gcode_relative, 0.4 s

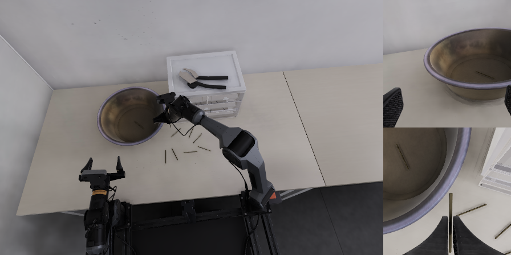R 364 47 161, 29 28 -91, 33 -93 -18, 4. L 182 307 191, 98 5 -20, 2 -99 -15, 99. Camera -115 -32 988, 46 -2 -89, -9 -100 -2

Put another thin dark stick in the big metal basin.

T1 G91 G1 X14.0 Y42.7 Z-0.9 A2.1 B-4.0 C2.9 S0.0
